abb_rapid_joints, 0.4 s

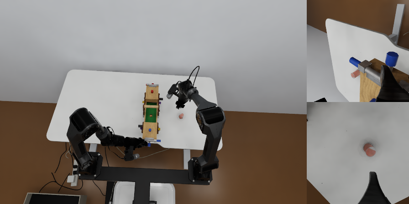R joints 19 110 -76 -8 55 -38, 376 -205 213, 8 -5 -100, 86 -50 9, 51. L joints -48 103 -11 35 -45 97, 115 17 171, 13 -70 -70, 0 70 -71, 29. Camera -146 -27 1200, 47 0 -89, 5 -100 2
T_ROB_R: MoveAbsJ [18.7,109.8,-75.5,-7.8,54.8,-38.1], vmax, fine, tool0;
T_ROB_R: g_MoveTo 50.5;
T_ROB_L: MoveAbsJ [-47.8,103.2,-11.4,35.4,-45.0,97.3], vmax, fine, tool0;
T_ROB_L: g_MoveTo 29.0;

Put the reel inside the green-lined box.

T_ROB_R: MoveAbsJ [19.2,123.6,-72.4,-16.8,43.9,-59.3], vmax, fine, tool0;
T_ROB_R: g_MoveTo 49.7;
T_ROB_L: MoveAbsJ [-47.8,103.1,-11.4,35.4,-45.0,97.2], vmax, fine, tool0;
T_ROB_L: g_MoveTo 29.3;
